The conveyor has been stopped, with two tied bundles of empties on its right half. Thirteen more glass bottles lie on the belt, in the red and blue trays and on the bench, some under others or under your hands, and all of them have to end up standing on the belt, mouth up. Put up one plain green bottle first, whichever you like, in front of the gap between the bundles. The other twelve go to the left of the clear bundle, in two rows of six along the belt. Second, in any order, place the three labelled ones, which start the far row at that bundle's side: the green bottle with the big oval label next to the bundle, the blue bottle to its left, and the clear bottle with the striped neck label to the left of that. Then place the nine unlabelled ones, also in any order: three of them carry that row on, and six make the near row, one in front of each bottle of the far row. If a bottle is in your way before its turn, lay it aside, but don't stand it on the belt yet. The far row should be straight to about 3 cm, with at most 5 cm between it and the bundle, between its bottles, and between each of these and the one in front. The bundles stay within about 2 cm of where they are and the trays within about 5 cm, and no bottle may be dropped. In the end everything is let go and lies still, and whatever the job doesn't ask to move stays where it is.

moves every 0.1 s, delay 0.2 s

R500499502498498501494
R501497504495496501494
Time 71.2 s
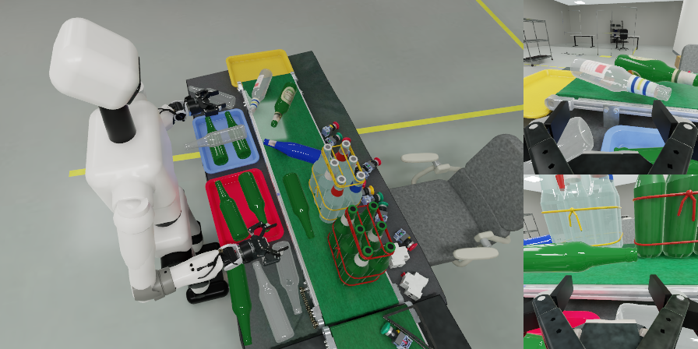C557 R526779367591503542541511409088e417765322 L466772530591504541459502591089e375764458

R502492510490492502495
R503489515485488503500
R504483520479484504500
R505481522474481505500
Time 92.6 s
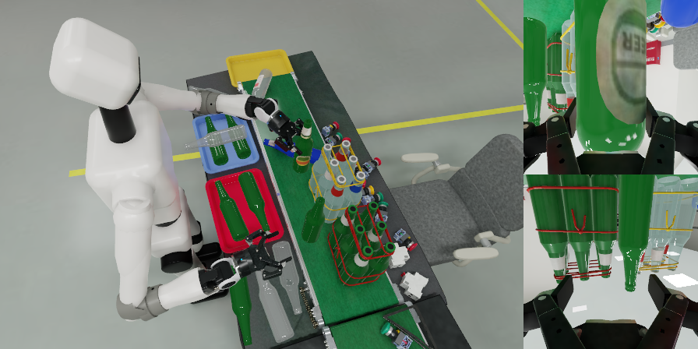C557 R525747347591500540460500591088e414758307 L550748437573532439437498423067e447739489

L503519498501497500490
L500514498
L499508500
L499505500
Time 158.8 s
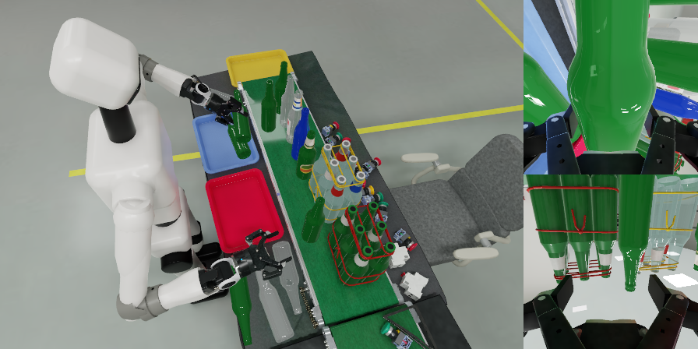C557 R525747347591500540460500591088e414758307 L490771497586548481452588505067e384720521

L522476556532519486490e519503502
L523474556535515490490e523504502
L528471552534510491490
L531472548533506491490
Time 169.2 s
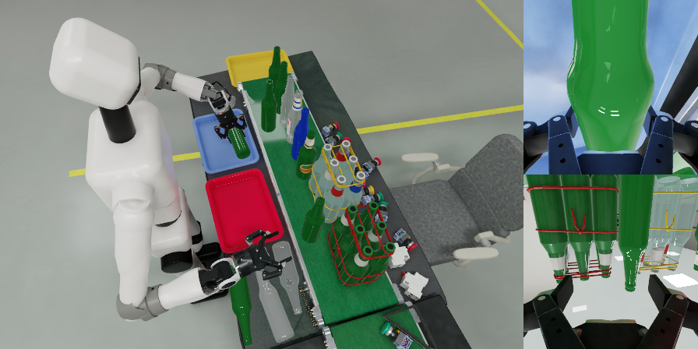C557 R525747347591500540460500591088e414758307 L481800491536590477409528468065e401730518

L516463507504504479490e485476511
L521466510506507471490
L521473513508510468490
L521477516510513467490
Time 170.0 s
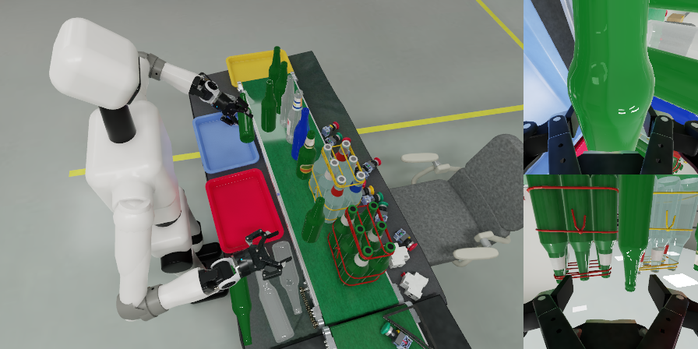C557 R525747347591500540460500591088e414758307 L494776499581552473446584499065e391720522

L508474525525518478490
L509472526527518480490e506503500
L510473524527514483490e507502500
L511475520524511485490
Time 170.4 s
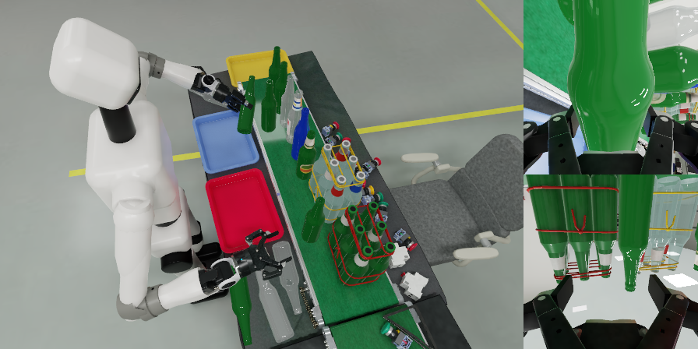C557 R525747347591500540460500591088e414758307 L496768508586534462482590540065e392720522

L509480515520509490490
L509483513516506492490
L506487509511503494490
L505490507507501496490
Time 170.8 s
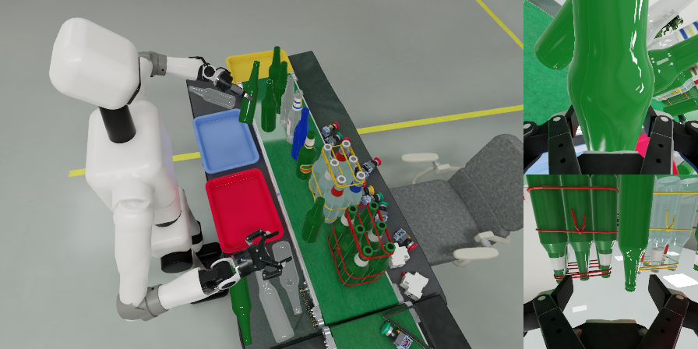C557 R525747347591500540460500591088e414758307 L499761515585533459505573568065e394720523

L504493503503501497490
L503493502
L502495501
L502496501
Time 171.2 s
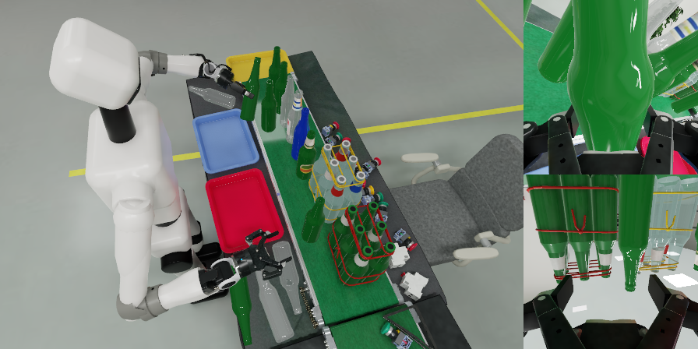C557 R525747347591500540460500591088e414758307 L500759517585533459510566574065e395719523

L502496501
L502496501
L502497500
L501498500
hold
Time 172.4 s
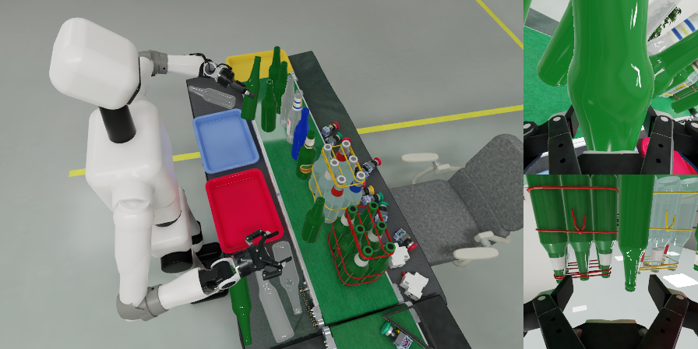C557 R525747347591500540460500591088e414758307 L501758517586532459512564576065e396719523

L514491511527502492490
L518493511532501490490
L519500506529500491490
L519508502525498491490
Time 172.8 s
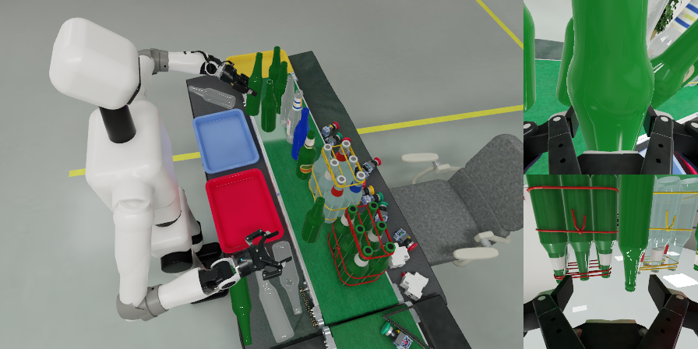C557 R525747347591500540460500591088e414758307 L505756521588537468519534592065e397718523

L515518497516498494490e506522491
L510524494508499497490e507524490
L505520497503498499490
L501515499
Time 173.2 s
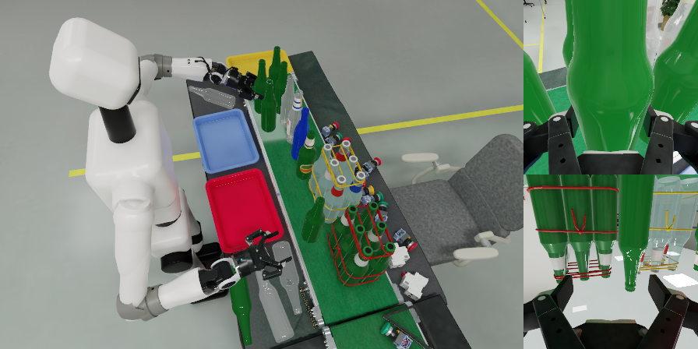C557 R525747347591500540460500591088e414758307 L512758522592534480520503598065e400722522

L499509500
L499506500
L498505500
L498505500
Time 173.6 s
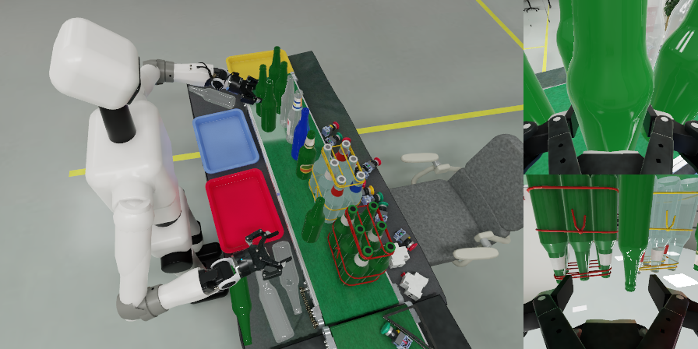C557 R525747347591500540460500591088e414758307 L513763521593533483518500598065e401727520

L499505500
L498505500
L498505500
L499504499
L499504499500500501517
L499504500500500501517
L499504500500500501515
hold
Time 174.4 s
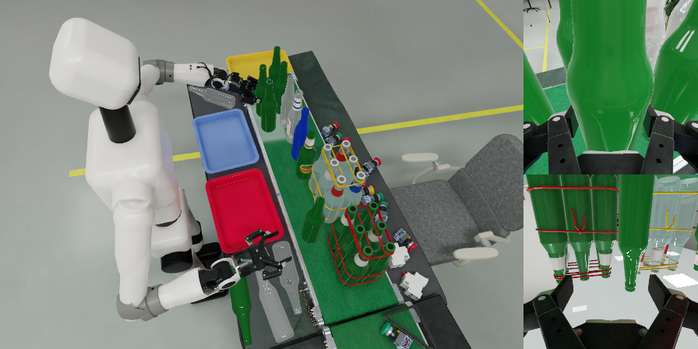C557 R525747347591500540460500591088e414758307 L513764521593534483518500598071e401727520

hold
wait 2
L494498501
L489498501
L476496505
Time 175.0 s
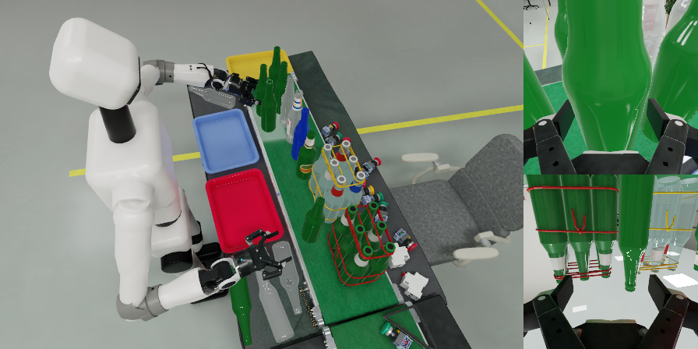C557 R525747347591500540460500591088e414758307 L513764521592534483518500598080e400726520

L466494507
L466498510494496497509
L471502510488493494509
L473508511480486494506
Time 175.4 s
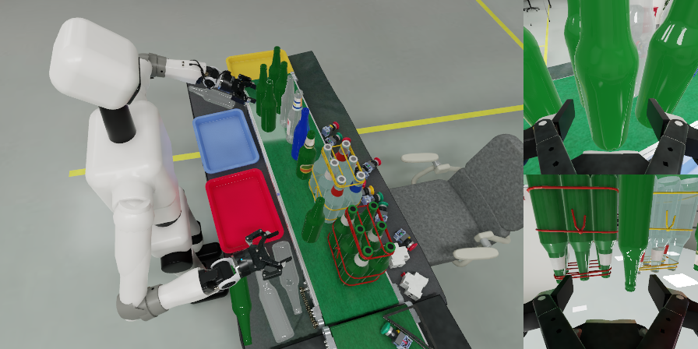C557 R525747347591500540460500591088e414758307 L503762523593531483517502598081e392721522

L474508513473480495500
L474509513470478497500
L476509513470477499500e475508489
L478508513470476501500e476508489
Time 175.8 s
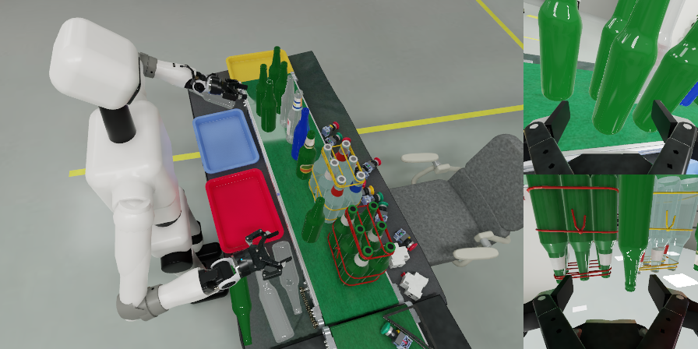C557 R525747347591500540460500591088e414758307 L493763528598519497496533594088e383720521

L478507513469476501500
L479505513470476502500
L480506513470475503500
L481505513471475503500
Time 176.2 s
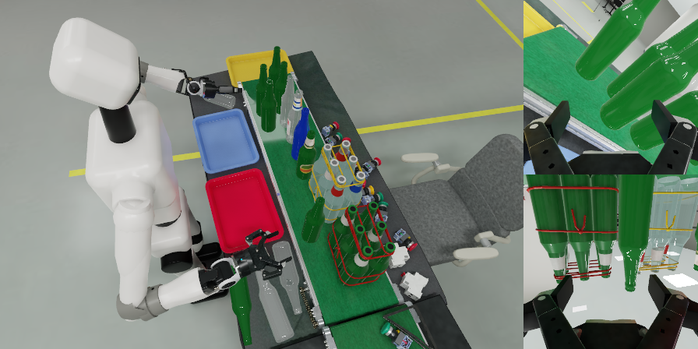C557 R525747347591500540460500591088e414758307 L486765533595523519470566569088e375722518

L481504513471475504500
L480504513471476504500
L480503513471476504500e495521486
L479504514471476505500e500524486
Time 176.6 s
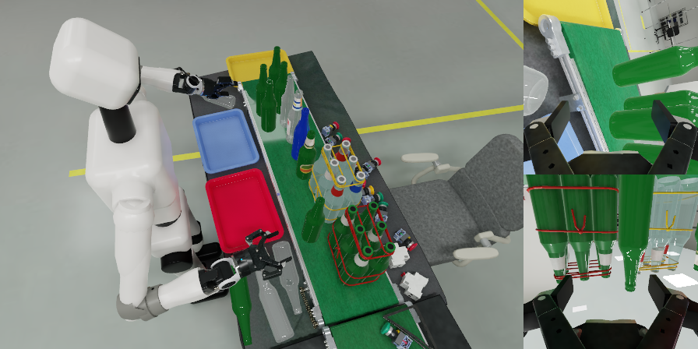C557 R525747347591500540460500591088e414758307 L476768540580545540447584512088e370725514

L481501514470477504500
L482502514472480504500
L482502514474482504500
L481505513473483506500e507483515
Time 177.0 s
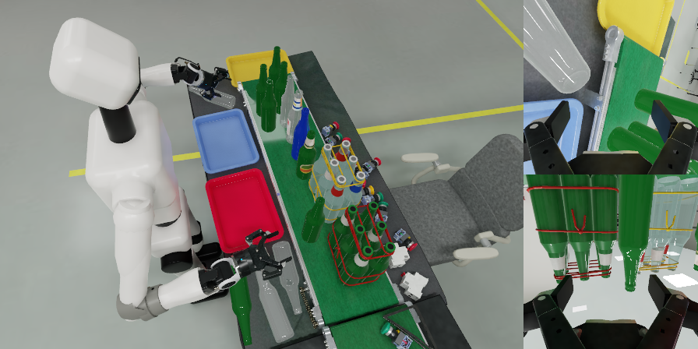C557 R525747347591500540460500591088e414758307 L467771545560570538444571458088e370731510

L481506513472485507500e506469522
L479511514475488509500
L479517511476490509500
L486519508481494507500e514472517
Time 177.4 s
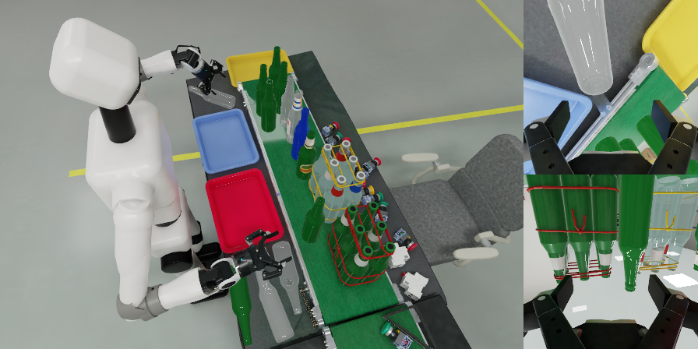C557 R525747347591500540460500591088e414758307 L459774550546587518453541422088e374726515

L491520508487497505500e514474516
L492516507494499504500
L496511504497499502500
L500505501
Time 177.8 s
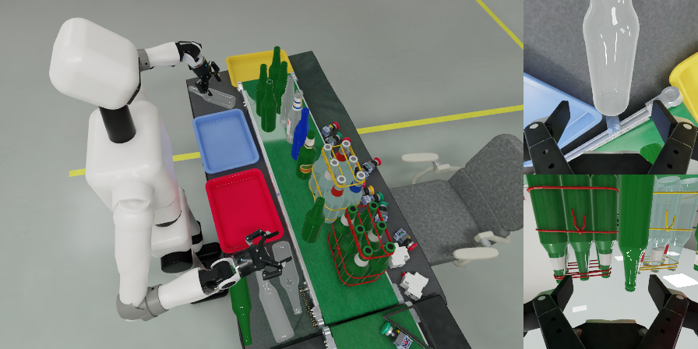C557 R525747347591500540460500591088e414758307 L454781552538592499457517411088e378717520

Le502492503
Le501491503
L498500501
hold
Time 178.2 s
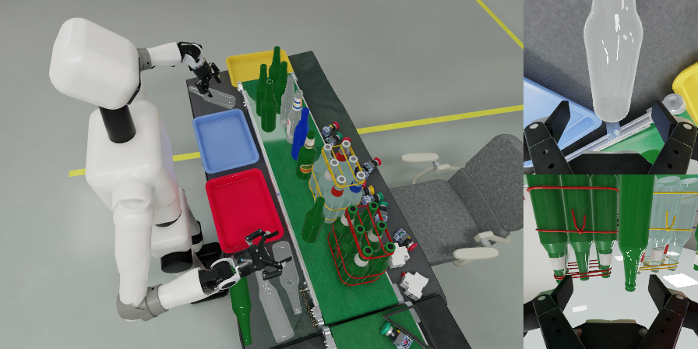C557 R525747347591500540460500591088e414758307 L454784553538593497458514410088e380717521

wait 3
L500506501
L501513502
L502522502
L503528502e513507501
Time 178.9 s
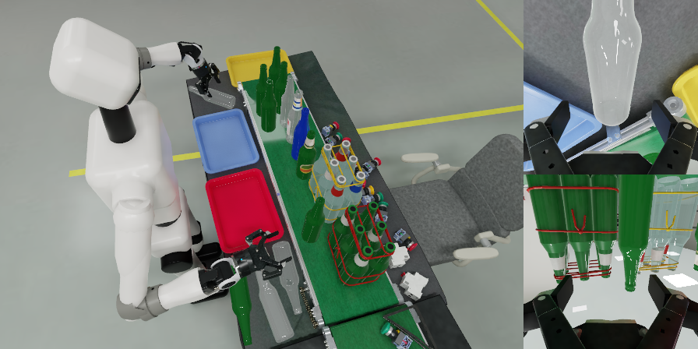C557 R525747347591500540460500591088e414758307 L453786554536593498458514410088e381716522

L504529502e514506501
L502525505
L504518502
L504514500
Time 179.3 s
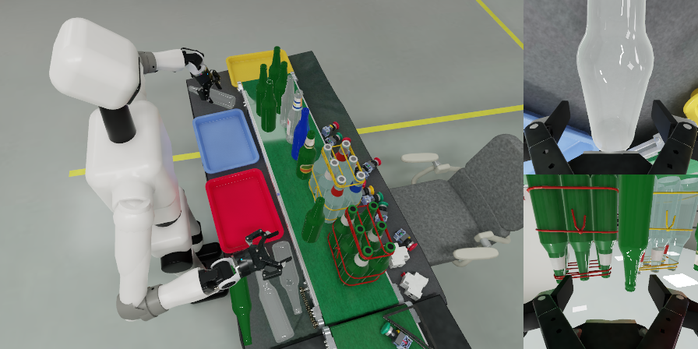C557 R525747347591500540460500591088e414758307 L453797555536593498458514410088e385720521

L503506501500501500460e506499502
L502502499500501500460e503496503
L501498502501500500460
L501500499500500500460
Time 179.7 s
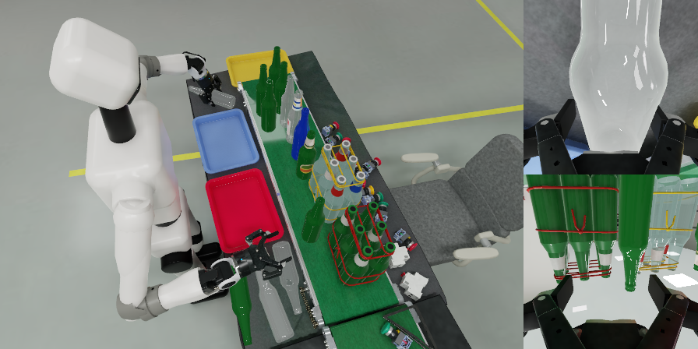C557 R525747347591500540460500591088e414758307 L454802555536593497457514411073e388723521

L501500499500500500460
L501500499500500500460
hold
hold
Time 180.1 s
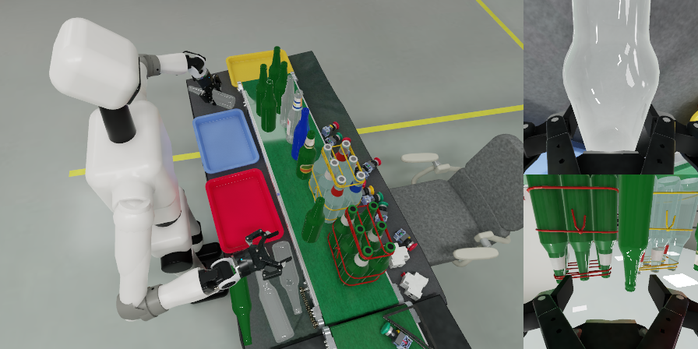C557 R525747347591500540460500591088e414758307 L454801555536593498457514411067e388722521

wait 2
L500496500
L500492500
L499485501502500496490
L498479500504499491490
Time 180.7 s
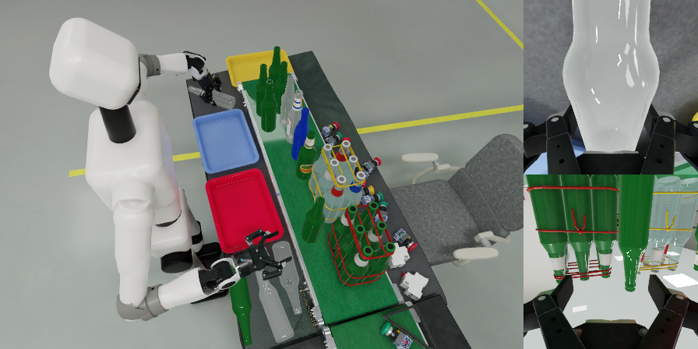C557 R525747347591500540460500591088e414758307 L454801555536593497457513411067e387721521

L496483498509499485490e472468503
L496488497513500481490e470473499
L499486494520507482490
L506480494525512482490
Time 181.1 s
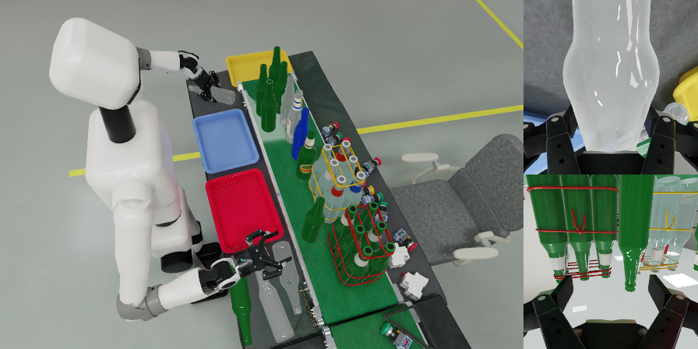C557 R525747347591500540460500591088e414758307 L455794554553585506463530412067e379714522

L516476494527517484490
L520476496529518487490
L526473497530519489490
L527474497530520491490
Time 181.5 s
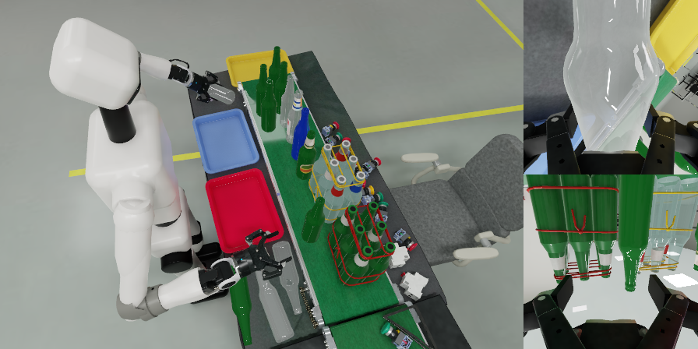C557 R525747347591500540460500591088e414758307 L459785552574564521459568438067e372710520

L530472499532520492490e506509500
L531471500532520492490e508511500
L531471500532519493490
L532472500533518494490
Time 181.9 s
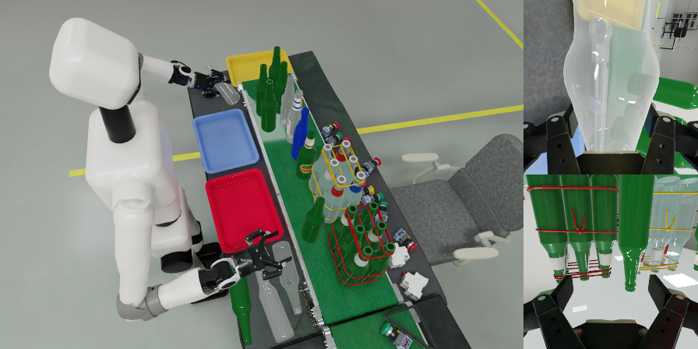C557 R525747347591500540460500591088e414758307 L470776550587544520457590488067e373712520

L533472500533518495490
L532473500532517496490
L529476501530514497490
L526480501527511498490
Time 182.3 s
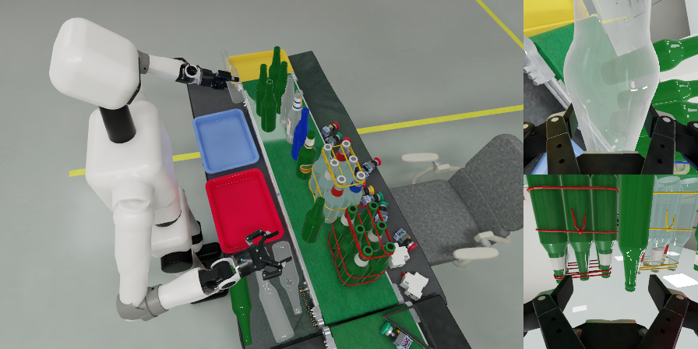C557 R525747347591500540460500591088e414758307 L482767549594531512467585541067e379715521

L521485501521509499490
L517488501517507499490
L511490501512504499490
L508492501507502499490
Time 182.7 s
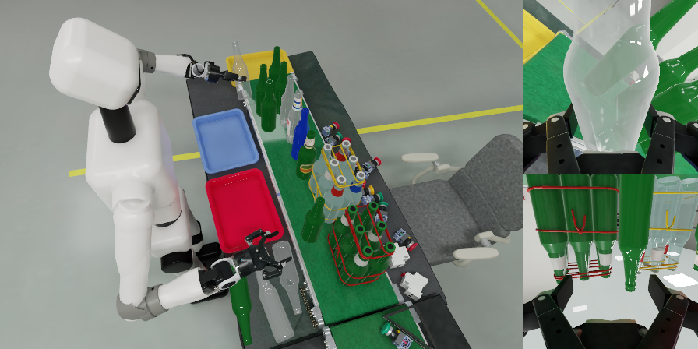C557 R525747347591500540460500591088e414758307 L490762548596528506477564573067e384717522

L504495501503501500490
L503495502
L501496502
L501495502
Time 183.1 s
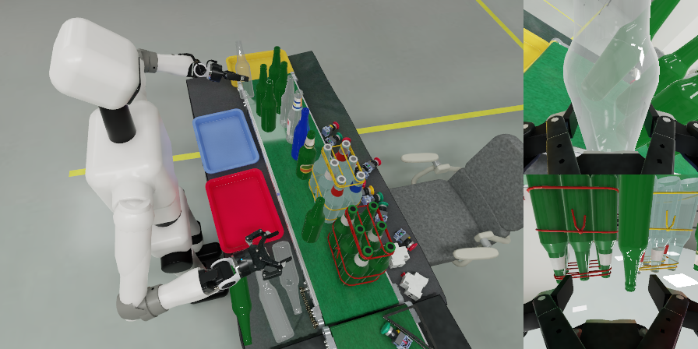C557 R525747347591500540460500591088e414758307 L492761548596527505479558579067e386717523

L501496502
L501496502e499504499
L501496501
L500499501
hold
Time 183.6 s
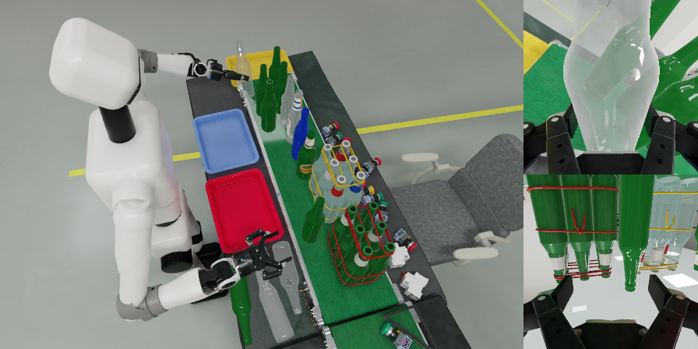C557 R525747347591500540460500591088e414758307 L493760548596527505479557579067e386717522

hold
hold
hold
hold
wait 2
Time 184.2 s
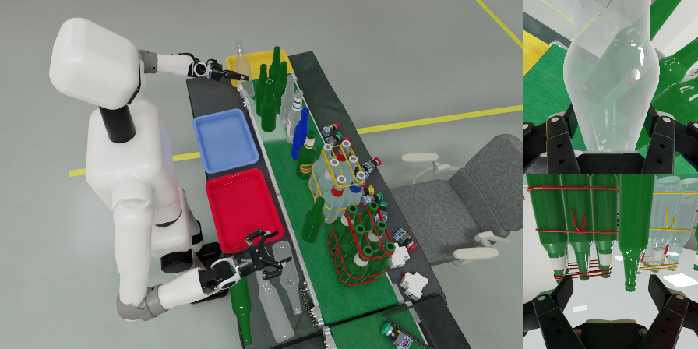C557 R525747347591500540460500591088e414758307 L493760548596527506479558579067e386718522

L502499500503501500490
L504499500506502500490
L510497499512504501490
L514497498517506503490
L519497498523507503490
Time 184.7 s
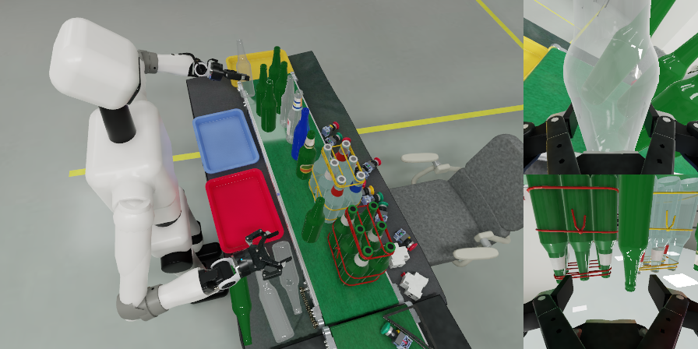C557 R525747347591500540460500591088e414758307 L493760549596527505481554582067e386718522

L522499497528508504490
L522505496526507504490
L521510496522506504490
L516517496513503502490
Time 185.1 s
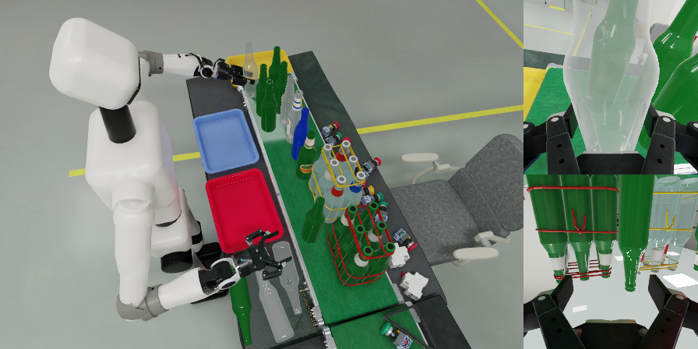C557 R525747347591500540460500591088e414758307 L501761547595531505489518598067e392720522

L513519496506501501490
L507517497
L504510497
L501505499
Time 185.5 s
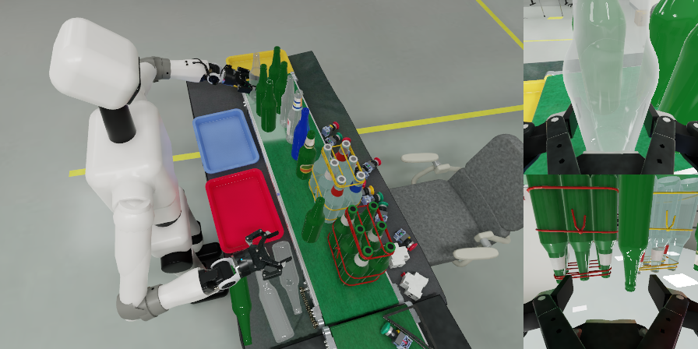C557 R525747347591500540460500591088e414758307 L506767546594534507493500600067e398725521

L500505498
L500505498
L499505498
L499505498
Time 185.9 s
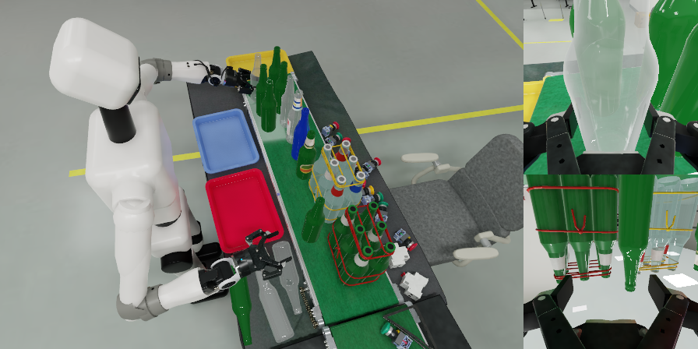C557 R525747347591500540460500591088e414758307 L507768546594532507493500600067e399726520

L499505499
L499505498
L499505498
R496501498497498500500 L499505499500500501514
R493503496494497501500 L499505499500500501514
R485507490487494502500 L499505498500500501513
R478511487482492503500
R469517479474488505500 L493500499
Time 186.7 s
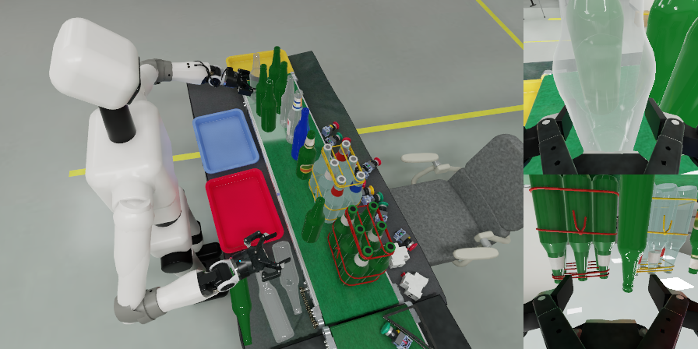C557 R524747346591502542458503591088e413757305 L507769545594533507493500600077e399727520

R461521476468485506500 L487500499
R457523472464483507500 L475496500
R455524472464482509500 L465493499
R456524471463481510500 L462495498500496493509
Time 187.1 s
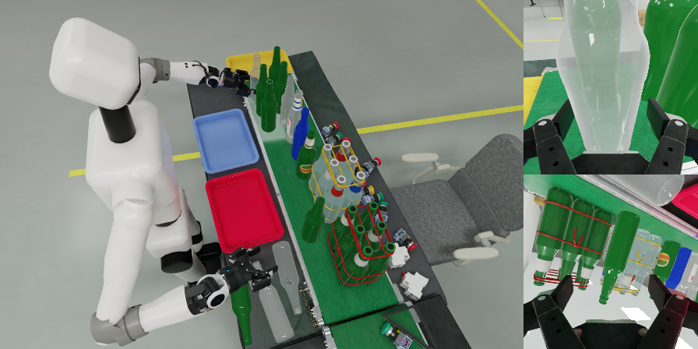C557 R510754338580528553440534572088e406740289 L504769545594533507493500600080e395725521

R457525471463481510500 L465497495499492486509
R460527472465481511500 L463492487500488484506
R462528473467481511500 L462481483502485483500
R471530477472483509500 L463474480503486489500e466490492
